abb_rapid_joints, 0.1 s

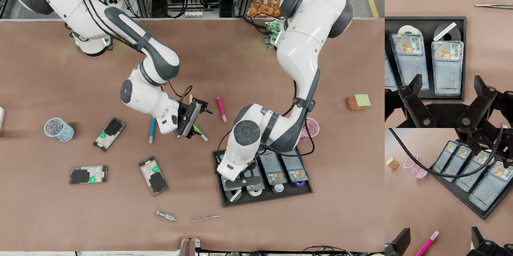R joints 21 36 26 -95 42 154 -47, 537 68 208, 2 70 -72, 80 -44 -41, 85. L joints -24 51 -7 -65 13 122 -43, 711 175 135, 12 2 -99, 16 -99 0, 84. Camera 861 30 1063, -34 -1 -94, -1 100 -1
T_ROB_R: MoveAbsJ [21.5,35.7,25.7,-95.2,41.9,153.6,-47.0], vmax, fine, tool0;
T_ROB_R: g_MoveTo 85.0;
T_ROB_L: MoveAbsJ [-24.4,50.6,-6.9,-65.2,13.4,122.5,-42.9], vmax, fine, tool0;
T_ROB_L: g_MoveTo 84.4;

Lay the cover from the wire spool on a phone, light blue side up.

T_ROB_L: MoveAbsJ [-24.1,52.2,-6.9,-64.9,13.4,123.7,-42.7], vmax, fine, tool0;
